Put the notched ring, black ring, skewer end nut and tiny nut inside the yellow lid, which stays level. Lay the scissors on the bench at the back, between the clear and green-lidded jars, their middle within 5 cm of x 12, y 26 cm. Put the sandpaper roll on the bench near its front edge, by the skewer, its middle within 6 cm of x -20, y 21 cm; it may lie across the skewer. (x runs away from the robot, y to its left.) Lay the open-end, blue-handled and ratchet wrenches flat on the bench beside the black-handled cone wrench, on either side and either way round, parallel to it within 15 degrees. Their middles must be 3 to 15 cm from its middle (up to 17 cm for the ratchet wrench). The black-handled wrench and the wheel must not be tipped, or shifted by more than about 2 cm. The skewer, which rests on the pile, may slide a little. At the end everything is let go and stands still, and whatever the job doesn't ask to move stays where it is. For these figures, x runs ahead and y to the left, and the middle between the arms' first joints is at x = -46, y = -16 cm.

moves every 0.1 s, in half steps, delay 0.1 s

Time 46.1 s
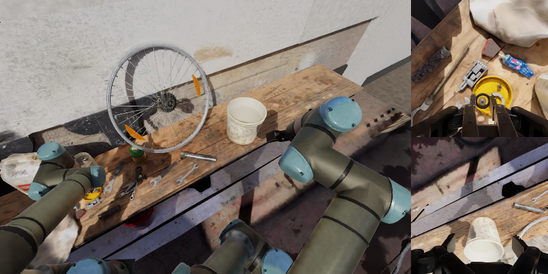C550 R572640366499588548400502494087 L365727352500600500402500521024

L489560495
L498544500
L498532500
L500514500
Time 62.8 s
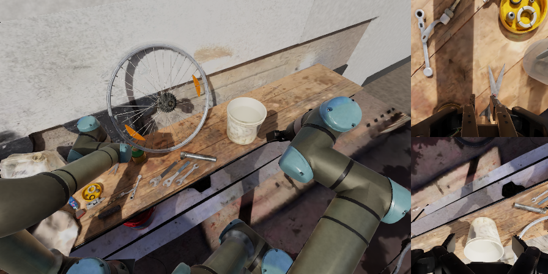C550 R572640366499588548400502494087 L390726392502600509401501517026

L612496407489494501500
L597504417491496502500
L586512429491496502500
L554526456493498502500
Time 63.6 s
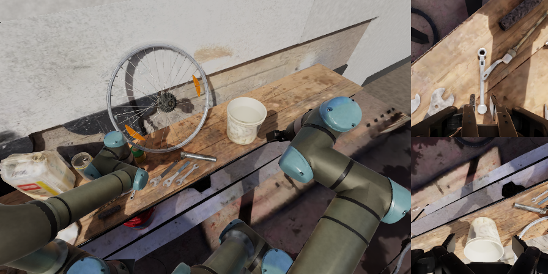C550 R572640366499588548400502494087 L415731371500600500401500513026

hold
L500520498
L499542498
L499554498
L500550500
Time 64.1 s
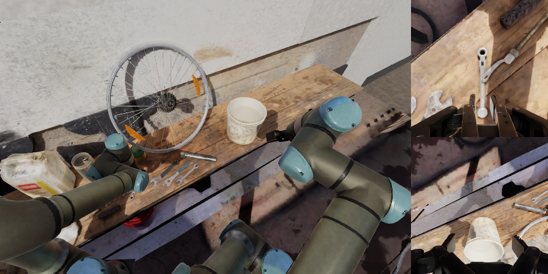C550 R572640366499588548400502494087 L415736371500600500401500513026

L500538500
L500530500
L500514500
L500506500
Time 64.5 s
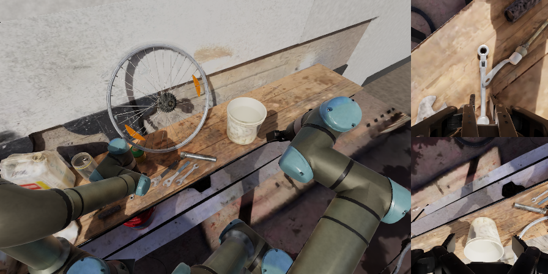C550 R572640366499588548400502494087 L415742371500600500401500513026

hold
hold
L500500500500500500474
L500500500500500500474
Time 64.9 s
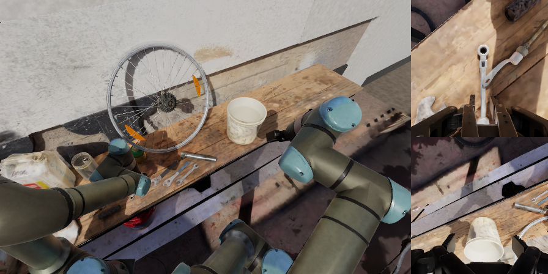C550 R572640366499588548400502494087 L415742371500600500401500513025

L500500500500500500475
L500500500500498500491
L509498498500498500491
L517498498500500500491
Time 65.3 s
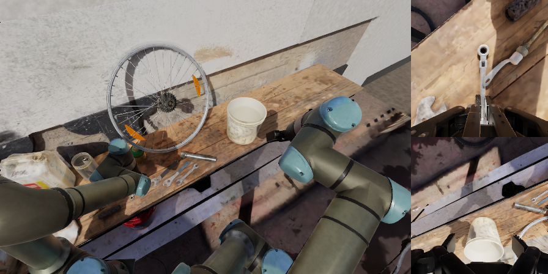C550 R572640366499588548400502494087 L415742371500600500401500512009

L521488497
L517480498
L510464501
L506456501
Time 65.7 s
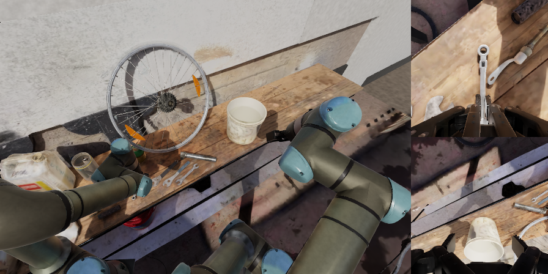C550 R572640366499588548400502494087 L418740370500600500401500513009

L501448502
L501448502
L500466502
L500484502
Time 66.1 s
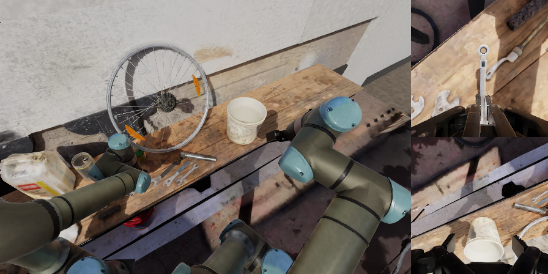C550 R572640366499588548400502494087 L418732371500600500401500513009

hold
hold
L512492517500518500491
L526488535500538500491
L541484552500556500491
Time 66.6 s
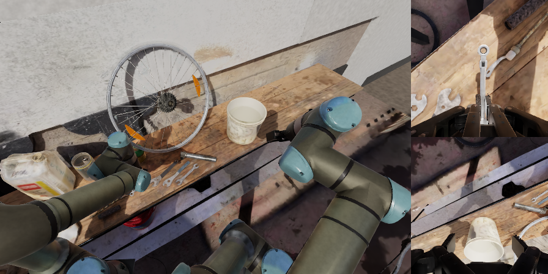C550 R572640366499588548400502494087 L420730373500600500403500522009

L544486554500562500491
L545500557500564500491
L544516556498562500491
L531540539498538500491
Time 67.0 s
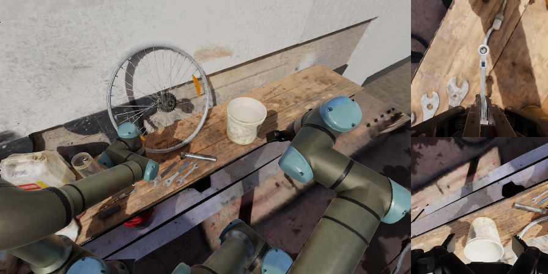C550 R572640366499588548400502494087 L427729382500600500416500554009

L521552524500516500491
L509554506
L503548503
L500526500
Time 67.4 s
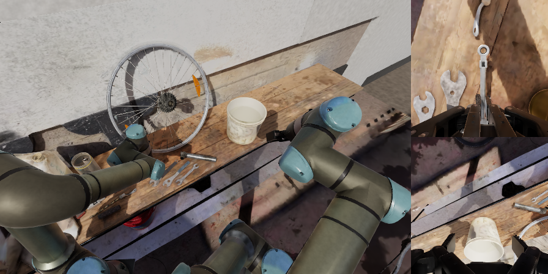C550 R572640366499588548400502494087 L430737386500600500423500563009

L500512498
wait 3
L500510500
L500520500
L500520500
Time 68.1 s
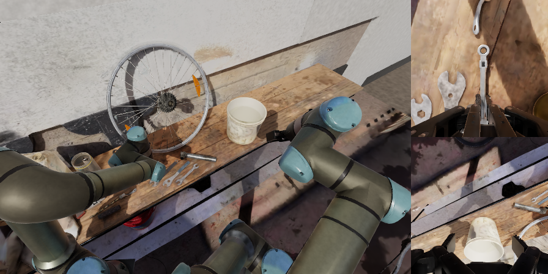C550 R572640366499588548400502494087 L430740386500600500423500563009

L500510500
hold
hold
L500502500500500500514
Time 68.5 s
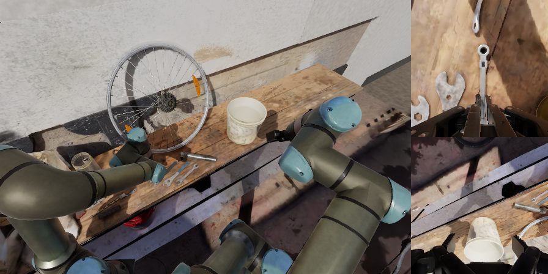C550 R572640366499588548400502494087 L430742386500600500423500563009

L500502500500500500510
L500488500500500500510
L500476500
L500460500
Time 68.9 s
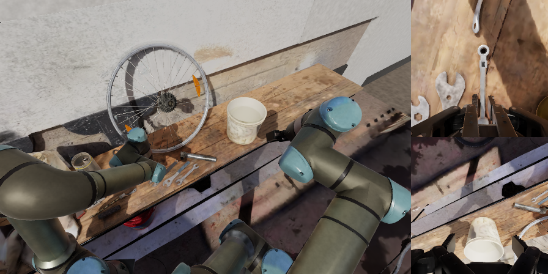C550 R572640366499588548400502494087 L430741386500600500423500563019

L500454502
L500466502
L501484502
hold
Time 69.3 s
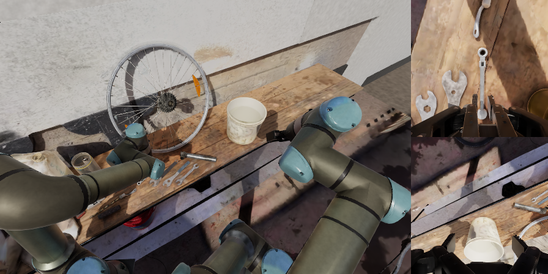C550 R572640366499588548400502494087 L430735386500600500423500563019

hold
L500470500500500500540
L500442500500500500540
L488402489512486495540
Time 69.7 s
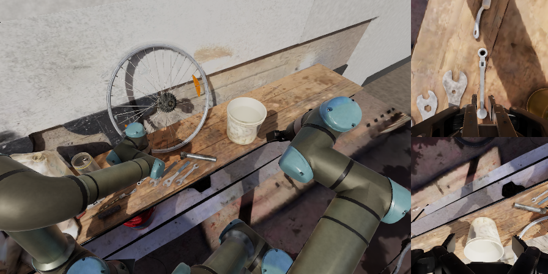C550 R572640366499588548400502494087 L430730386500600500423500563033

L477386476523472489540
L453382451535456484540
L440390437540452481529
L430406427540450481516
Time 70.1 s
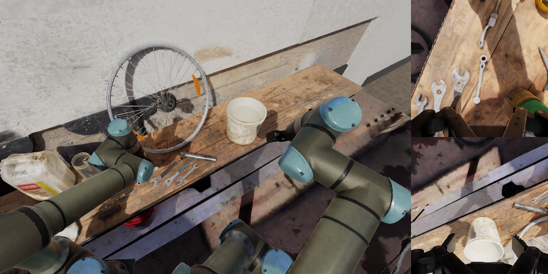C550 R572640366499588548400502494087 L425713381505599515412497548078

L434414428539452483500
L443434438530460487500
L453444449526468488500
L476470473514484493500
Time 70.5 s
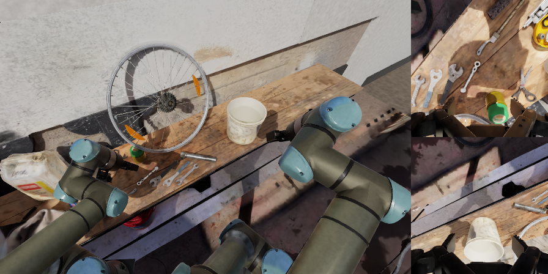C550 R572640366499588548400502494087 L414698368507592539402499521087

L488488489507494498500
hold
hold
hold
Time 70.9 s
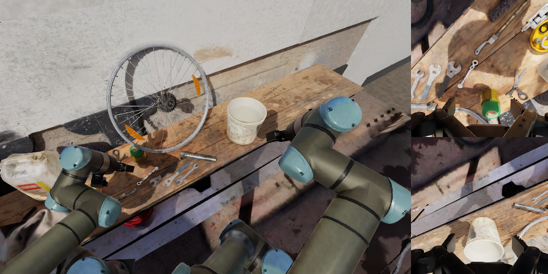C550 R572640366499588548400502494087 L411695366507590543401500516087

hold
hold
hold
hold
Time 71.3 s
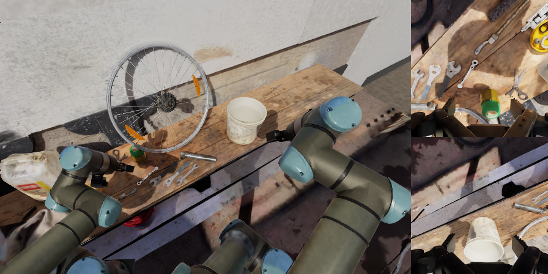C550 R572640366499588548400502494087 L411695366507590543401500516087

hold
hold
hold
hold
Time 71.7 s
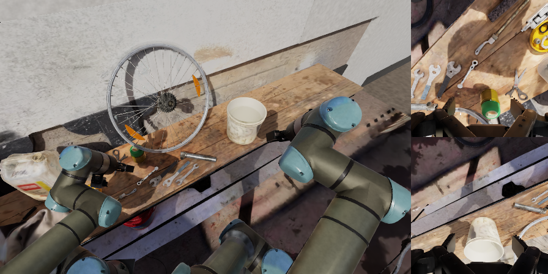C550 R572640366499588548400502494087 L411695366507590543401500516087

hold
hold
hold
hold
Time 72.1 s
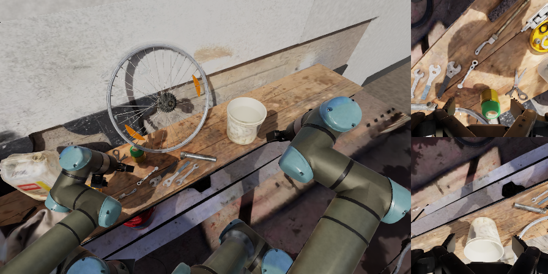C550 R572640366499588548400502494087 L411695366507590543401500516087

done
